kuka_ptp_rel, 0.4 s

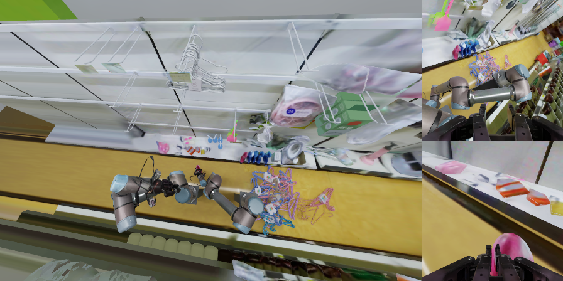R joints 149 37 39 -220 -107 -172, 313 351 150, 65 51 -57, 65 -76 7, 8. L joints 33 -169 115 -77 -112 -214, 53 253 1131, 0 -71 -71, -51 -61 61, 36. Camera 81 2 1898, 37 10 -92, 11 -99 -6

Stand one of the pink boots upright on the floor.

R: PTP_REL {A1 -0.03, A2 0.13, A3 -0.18, A4 0.05, A5 0.02, A6 -0.02}
R: GRIP(0.0)
L: GRIP(36.8)
